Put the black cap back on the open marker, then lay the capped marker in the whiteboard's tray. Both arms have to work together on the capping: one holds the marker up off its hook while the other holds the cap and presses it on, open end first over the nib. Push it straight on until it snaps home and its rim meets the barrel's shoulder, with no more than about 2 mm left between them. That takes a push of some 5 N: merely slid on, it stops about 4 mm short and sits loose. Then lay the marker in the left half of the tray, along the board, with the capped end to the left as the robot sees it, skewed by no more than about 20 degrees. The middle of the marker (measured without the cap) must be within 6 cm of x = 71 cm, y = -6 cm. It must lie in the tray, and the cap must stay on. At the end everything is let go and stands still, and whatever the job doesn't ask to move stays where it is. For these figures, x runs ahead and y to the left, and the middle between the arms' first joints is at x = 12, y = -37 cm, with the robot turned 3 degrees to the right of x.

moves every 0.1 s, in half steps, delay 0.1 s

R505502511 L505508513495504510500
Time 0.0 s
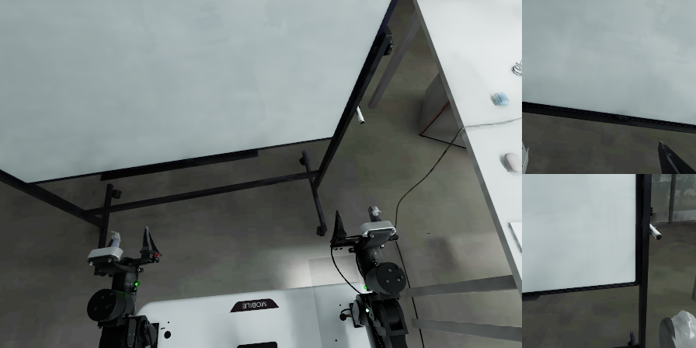C564 R557679306487504599599509512087 L407681292490504599598481511087

R512506521498500498500 L507514527490508517500
R522506543498498498491 L516522554486516537487
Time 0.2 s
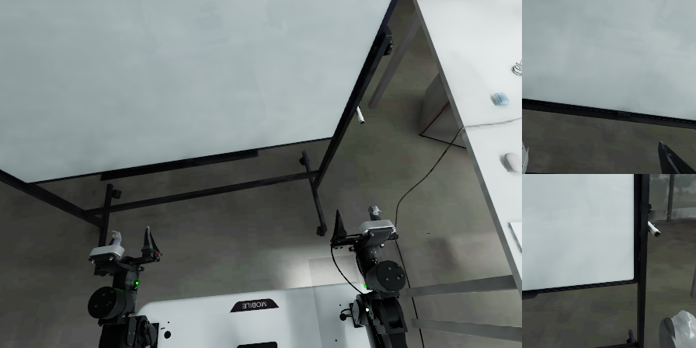C564 R558680308489507599599509511087 L407684294491508599598484511087

R528502559500494496491 L522524575482524552487
R536500576505492494486 L527518587483528563483
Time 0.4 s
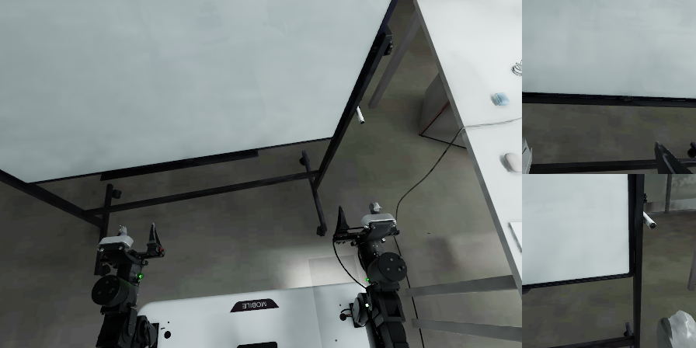C564 R562685314489513599599510510079 L410691301496521598600500504075

R539494587509492493491 L528510593487532567490
R542486593511492491486 L528518595483532569485
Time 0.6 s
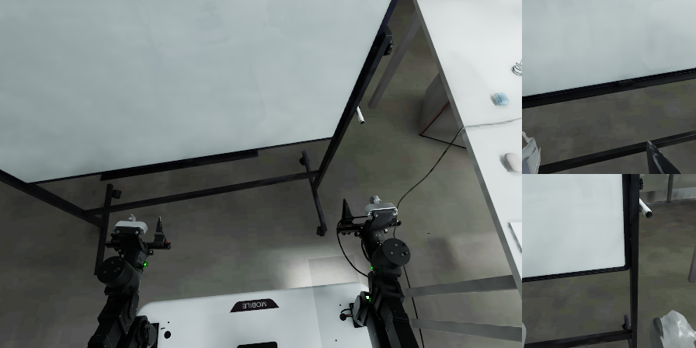C564 R566688321488516598599510511071 L412694309501528596598519493066

R544488593509492489490 L526528595479530568490
R546498593505494490486 L526534593477530568485
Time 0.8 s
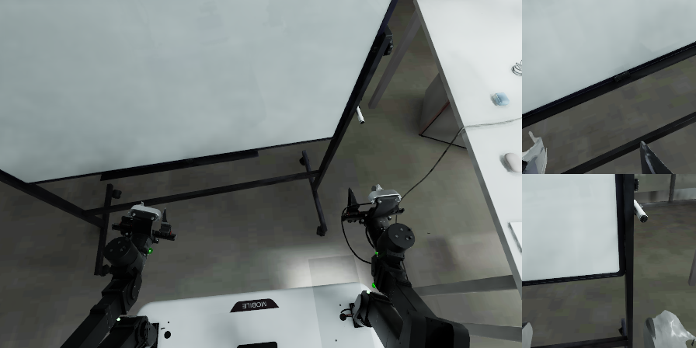C564 R570688331486515598599508513063 L415697319505536593591537480057

R545508591501494490491 L523542591475528570489
R547514591499494492487 L521546589471528569485
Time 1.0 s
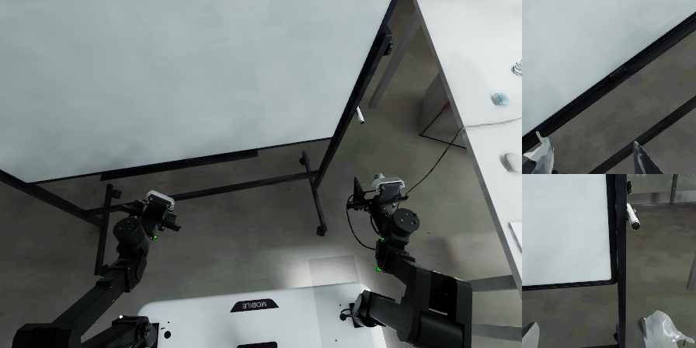C564 R575690340485517598599506514055 L418700328506544589579553469048

R547516589497494492491 L521550589469528569490
R545516591495494491486 L521550587469528569485
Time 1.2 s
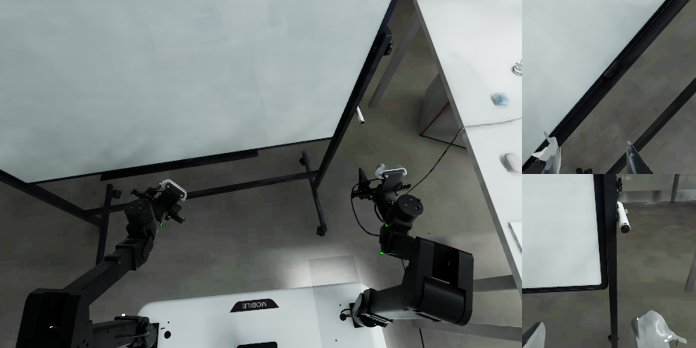C564 R579691346485518597599505515049 L420704335504551586567562460042

R540520593495494493490 L519552584467528569489
R523516591494496495493 L517552582467528567485
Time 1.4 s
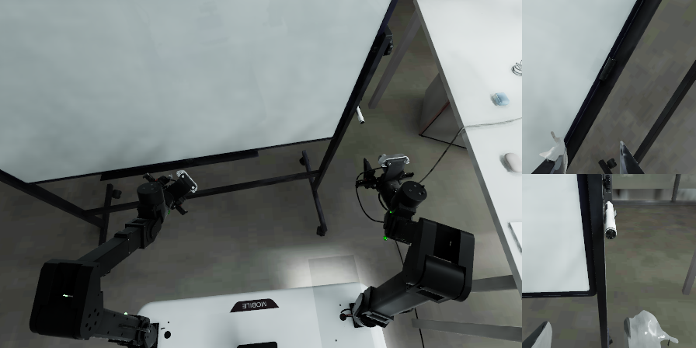C564 R583693356484519597599503516041 L422709344500560580549570448033

R507508589 L514554580467528567490
R494498578 L504560575477520548493
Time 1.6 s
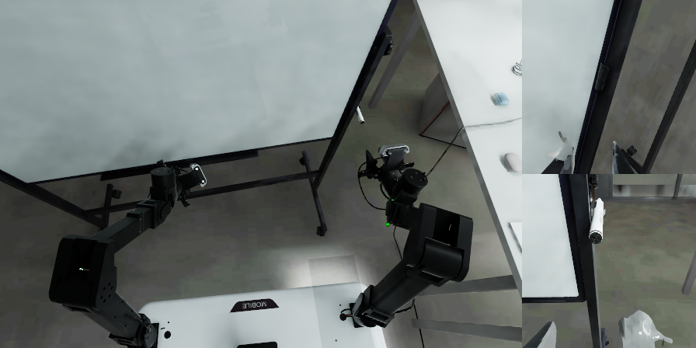C564 R585695364483521596599502517037 L425713352494567574530572437024

R491496563 L495564570487510529500
R493498544 L488552553495504512500
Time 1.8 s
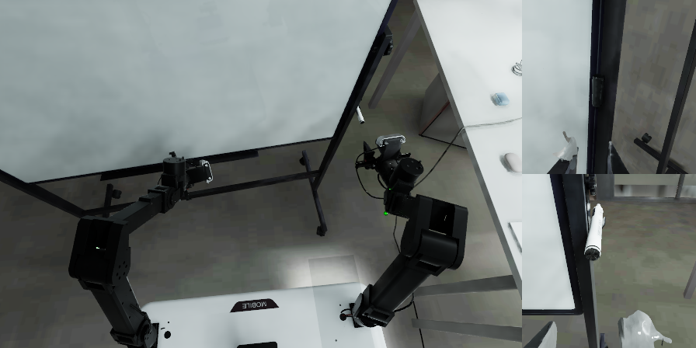C564 R584695372482522596598501518037 L426720359489571570516570431020

R497496532 L488534539
R498496516 L493510523
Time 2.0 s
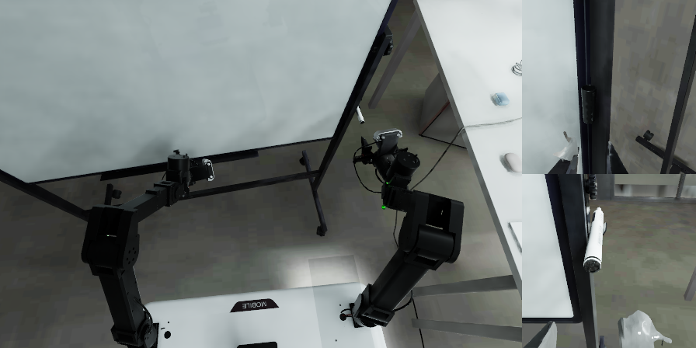C564 R583695376482522596598501518037 L424726364487572568513569429020

R501496508 L499498512
R502496502 L501492506
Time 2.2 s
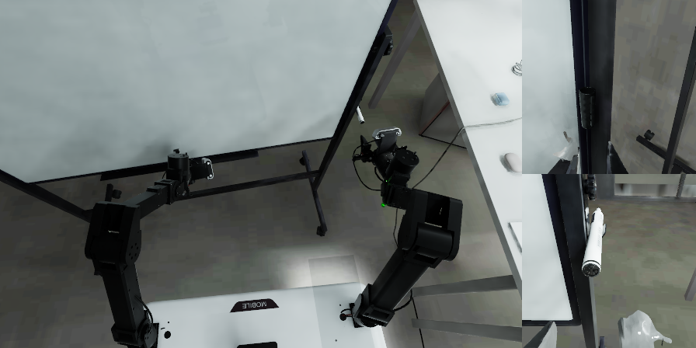C564 R583695377482522596598501518037 L424727365487572568513569429020

R500494502 L501492506
R500494502 L501492506
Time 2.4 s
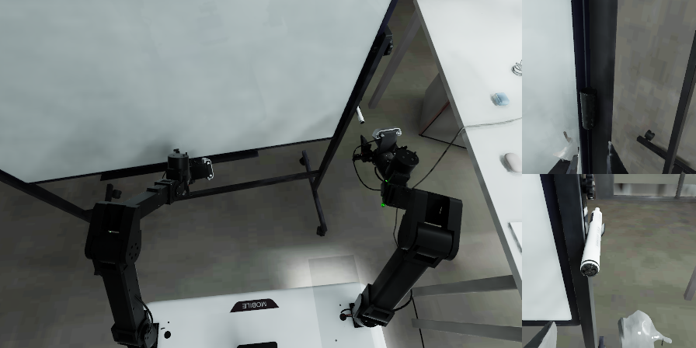C564 R584695377483522596598501518037 L424727365487572568513569429020

R500494502 L502494504
R502494502 L502494504
R502494502 L502494504
R500494502 L502494504
R500494502 L502494504
R502494502 L502494504
R502494502 L500496502
R502494502
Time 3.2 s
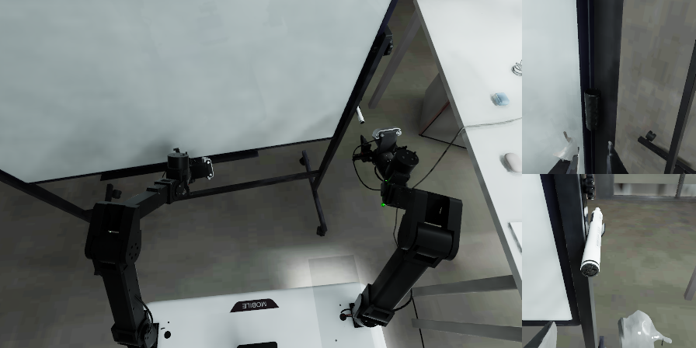C564 R584695377483522596598501518037 L424726366487572568513570429020

R500494502
R496492518 L495506512
R494492534 L490514523500500502500
R491494545500502500500 L487522531
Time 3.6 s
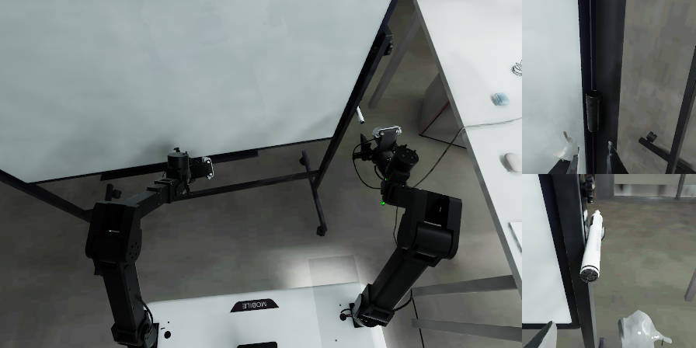C564 R583694380482522596598501518037 L424727368487571569512570430020

R491496549498504500500 L489526529
R493496544 L493526523
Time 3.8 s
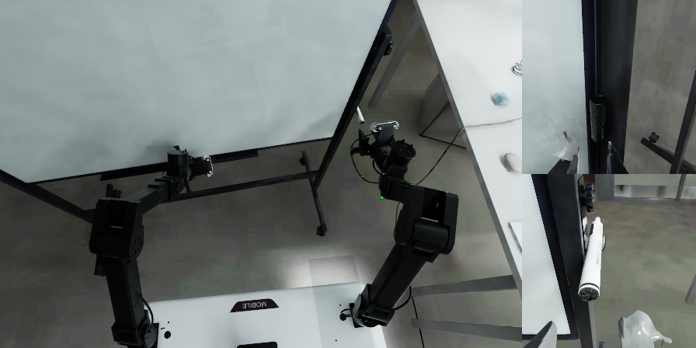C564 R582694383483522596598501517037 L423729370487571569512570430020

R494496536 L494524519
R498500518 L497514512
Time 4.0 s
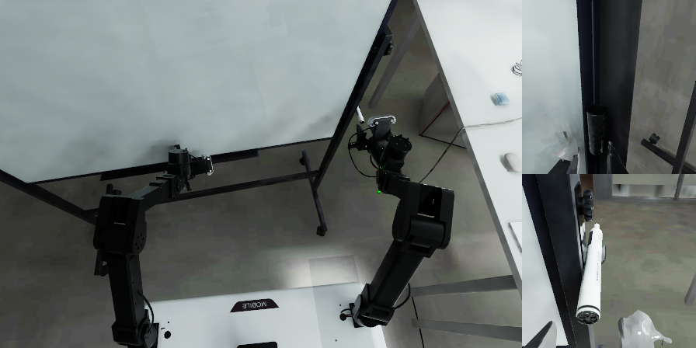C564 R581694388483522596599501517037 L422732373487572568512570429020

R501498506 L498506504
hold
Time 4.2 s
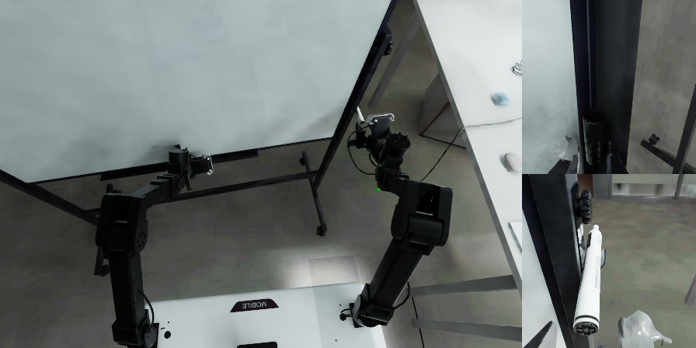C564 R581694389484523596599501516037 L422733373487572568512570429020

R502496502
R500494502
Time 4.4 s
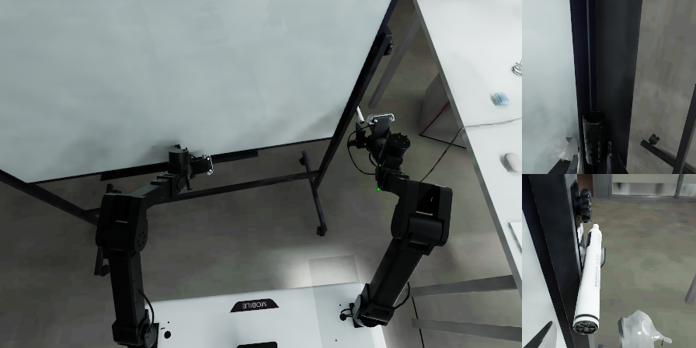C564 R581694389484523596599501516037 L422733373487572568512570429020

R500496502
R500496502
R502496502
R502494502
R500494500
R500496500
R500496500
R500494500
R502492504 L498502502
R501490508 L498502504
R499490514 L498504504
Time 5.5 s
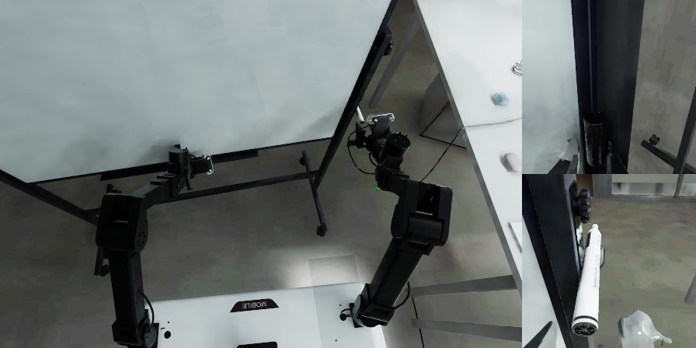C564 R581694390484523596599501516037 L422733374487572568512570429020

R498494516 L498504504
R496498516 L500506504
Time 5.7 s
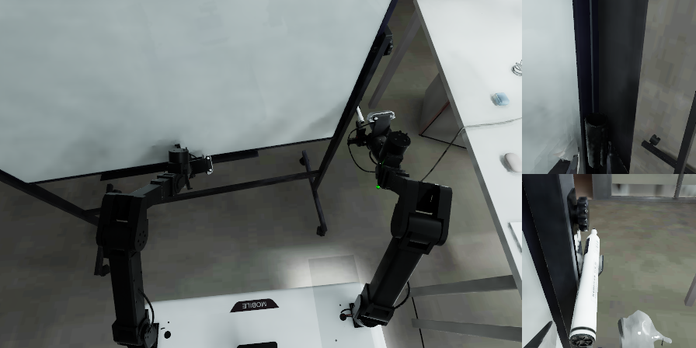C564 R581693391484523596599501516037 L422733374487572569512570429020

R498496518 L498506504
R498496518500500500493 L498506502
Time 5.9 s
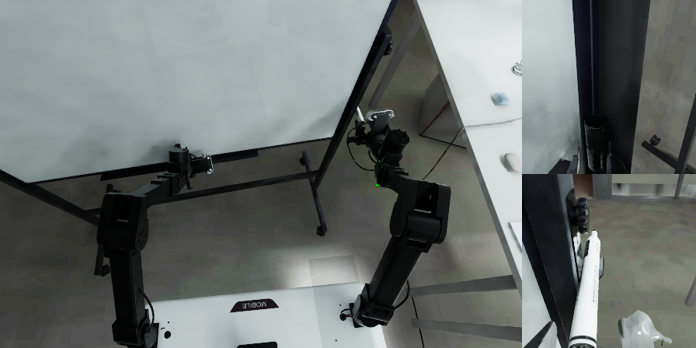C564 R581694393484523596599501516037 L422733374487572568512570429020

R498496516500500500493 L498506502
R499496512500500500492 L498508502
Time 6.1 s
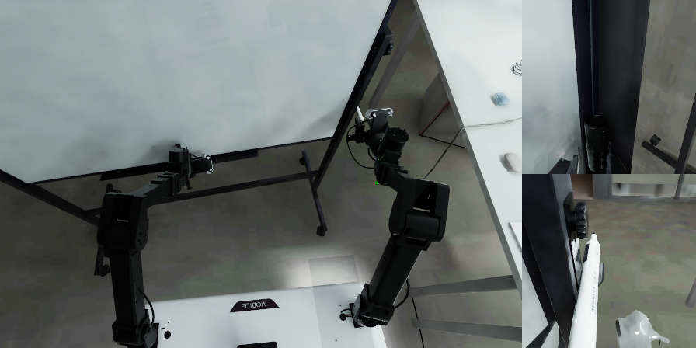C564 R581694394484523596599501517031 L422733374487572568512570429019

R497496510500502500495 L498508502
R499496506500502500492 L498508502500500500494
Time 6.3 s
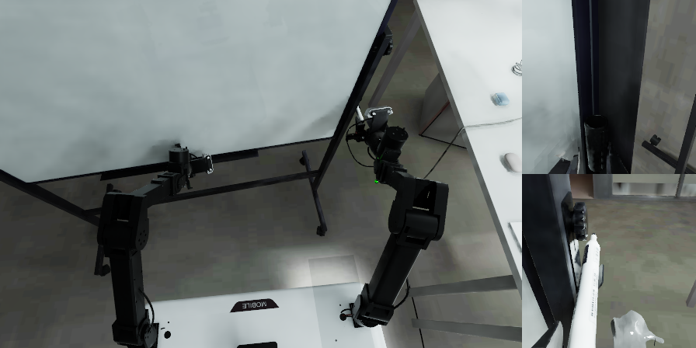C564 R581694395484523596599501517028 L422733375486572569512570429019

R499494506502500500494 L498508500500500500494
R500496504502500500489 L498506500500500500493
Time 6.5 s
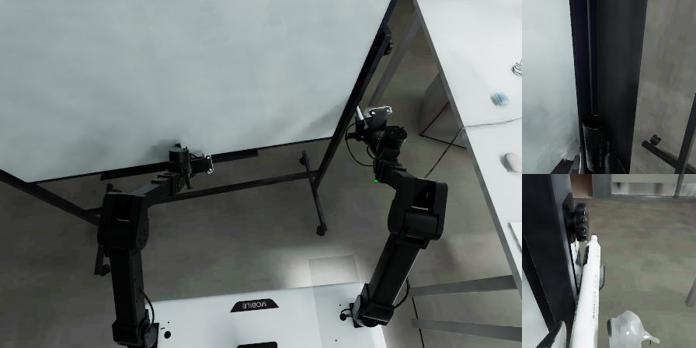C564 R580694395484523596599501516023 L422734375486572568511570429015

R500494504502500500491 L498504502
R500492502502500500481 L498504502500500500486
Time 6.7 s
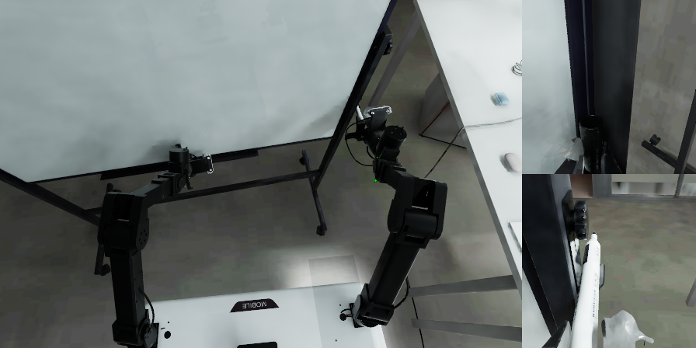C564 R580694395484524596599501516017 L422734375486572568511570429013

R502492502502500500484 L498504502500500500486
R502492502502500500485 L498504502500500500487
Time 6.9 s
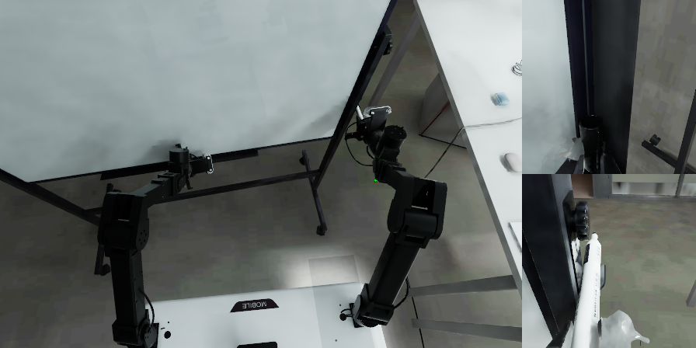C564 R580694396484524596599501516015 L422734375486572568511570429013

R502492502502500500485 L498504500500500500487
R502494502 L498504500500500498487
R502492500 L498500500
R502490500 L498498498
R502484500 L499488492
R502478500 L501480488
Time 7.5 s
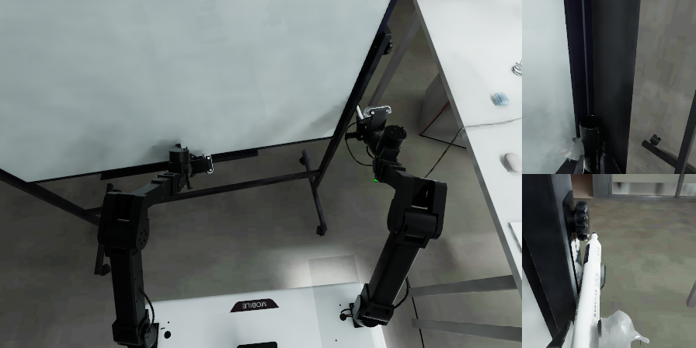C564 R580694396484524596599501516015 L422734375487572569511570429013

R502474500 L502470482
R502468500 L504462482
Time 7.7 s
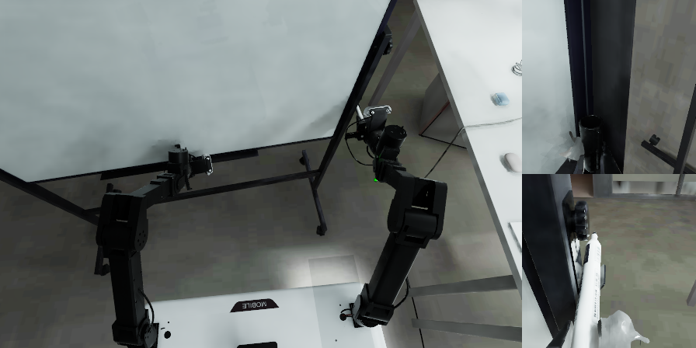C564 R580694396484524596599501516015 L421733373487572568511570429013

R502466502 L504468484
R500470502 L503476486
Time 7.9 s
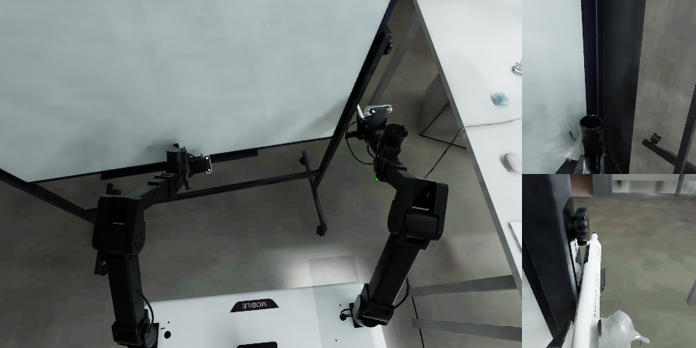C564 R580692396484524596599501516015 L421729372487571569511570430013

R500476500 L503488488
R500482500 L503492492
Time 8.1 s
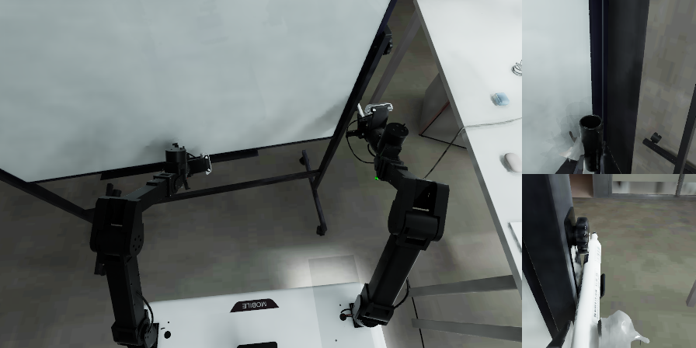C564 R580691396484524596599501516015 L422728372487572569511570429013

R500482500 L501494494
R500482500 L501494494
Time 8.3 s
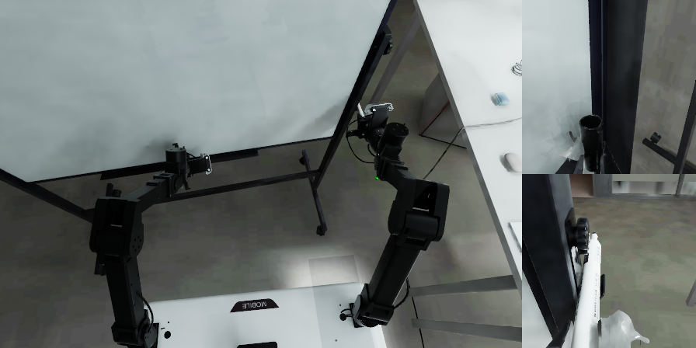C564 R580691396484524596599501516015 L422728371487572569511570429013

R500482500 L503494494
R500482500 L503492494
R500482500 L500492496
R500486500 L500492496
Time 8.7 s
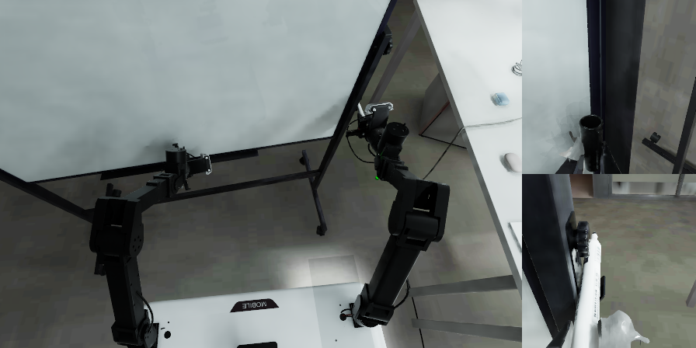C564 R580690396484524596599501516015 L422728371487572569511570429013

R500494500 L502492496
R502496502 L502492496
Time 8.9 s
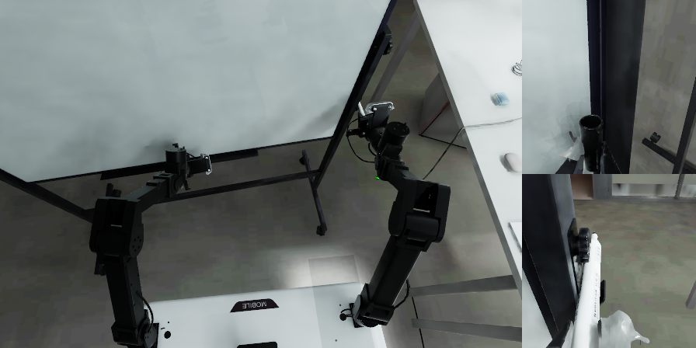C564 R580690396484523596599501516015 L422728371487572568511570429013

L500492496
L500492496
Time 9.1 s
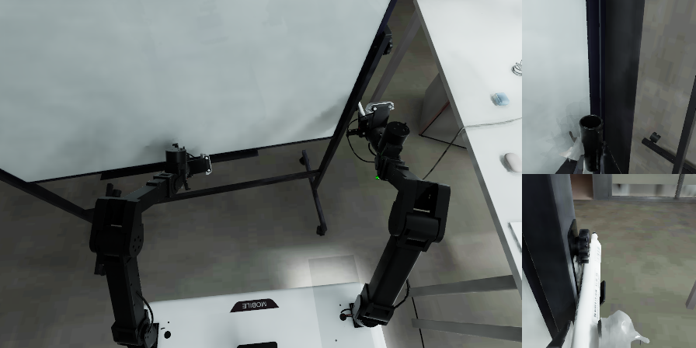C564 R580689396484523596599501516015 L422728371487572568511570429013

L502492496
L502492496
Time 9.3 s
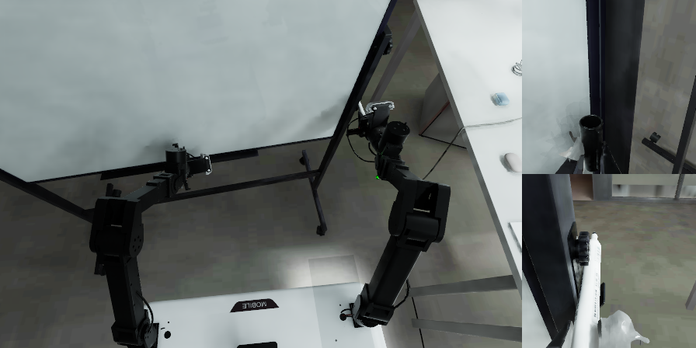C564 R580689396484523596599501516015 L422728371487572568511570429013

R504502478 L505488490498500500490
R508504459 L509484487
R515502417 L518480478496506500490
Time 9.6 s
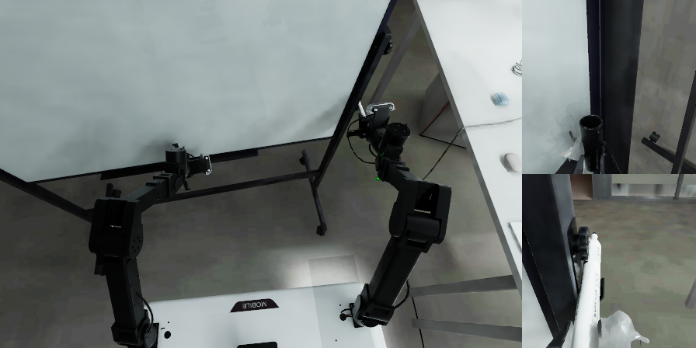C564 R581690394484524596599501516015 L422727371487572568511569429013

R520500389 L523480468494508499490
R504502372502494498490 L533472457490512501490
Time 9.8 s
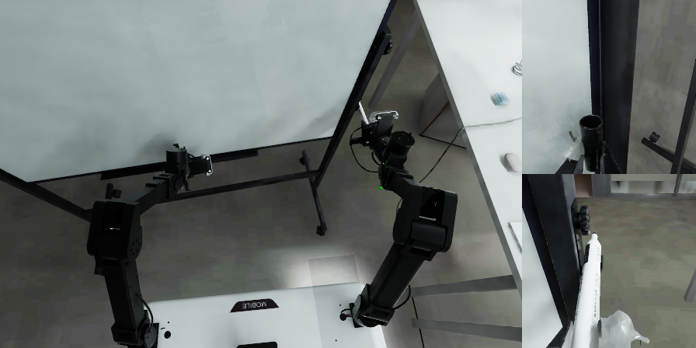C564 R583690382484524596599503515015 L424725368489573567510568428013

R484506370502486496490 L539466452488516501490
R431514390502464496490 L544462444486518501490
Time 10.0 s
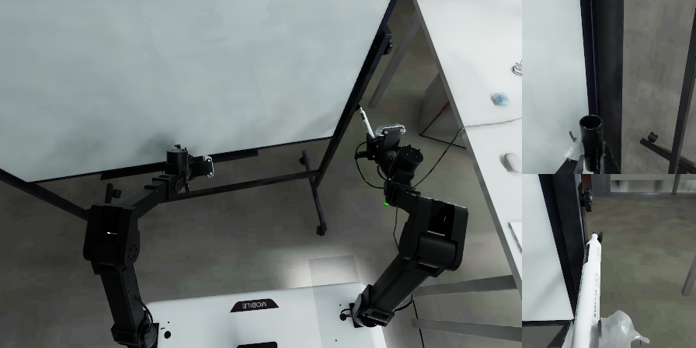C564 R583691369482524595598502518015 L428722364492575566506566425013

R393520410502446496490 L545462440486520501490
R367524424500436496490 L545464438484520500490
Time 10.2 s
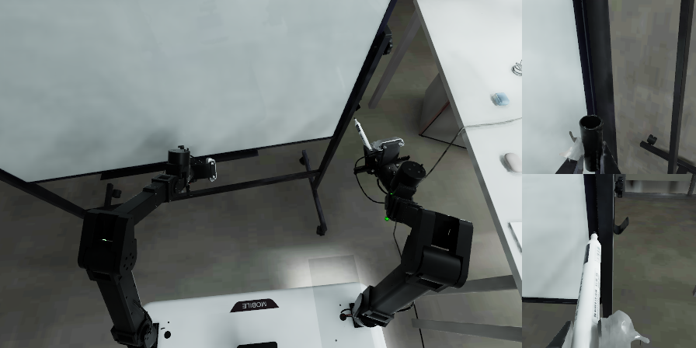C564 R574692360469524592595502532015 L432717359496577563502563423013

R361524427500434496490 L545466438484520500490
R361526427500436496490 L547466437484520500490
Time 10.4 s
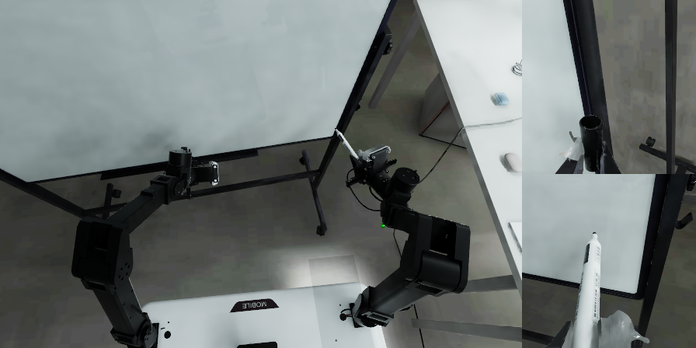C564 R561694354451524584586501551015 L436713354500580560498560420013

R363532423498438498490 L545466436484520500490
R364532421496438498490 L545466436484520500490
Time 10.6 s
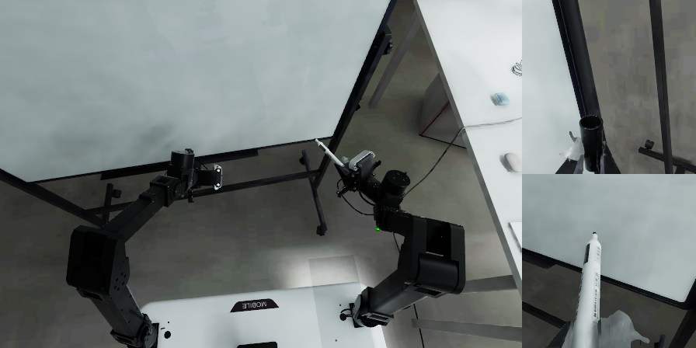C564 R552695349439524575578501563015 L440711351503582558494558419013

R366530421496438498490 L545466434484518502490
R368532422496438498490 L547470441484518502490
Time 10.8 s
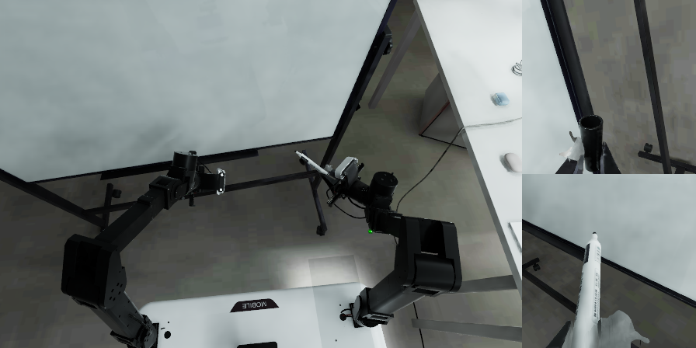C564 R539697343426525562564501577015 L444707345506584554489554417013

R370534420496438498490 L550472447486516501490
R379532429496442498490 L550482461490510501490
